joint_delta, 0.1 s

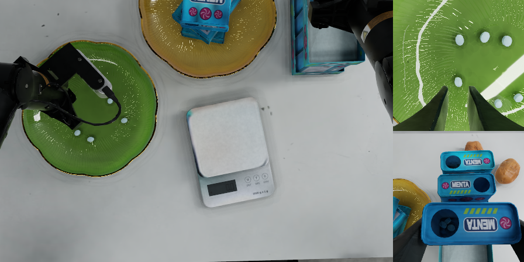R joints 12 99 -86 -13 41 19, 475 -235 231, 65 -3 -76, -1 -100 2, 80. L joints -9 112 -74 -4 56 42, 362 222 48, 1 -3 -100, -76 -65 1, 19. Camera 288 -29 805, 0 2 -100, -4 -100 -2

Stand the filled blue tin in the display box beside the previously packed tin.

R496526476501508498493 L500500500500500500501
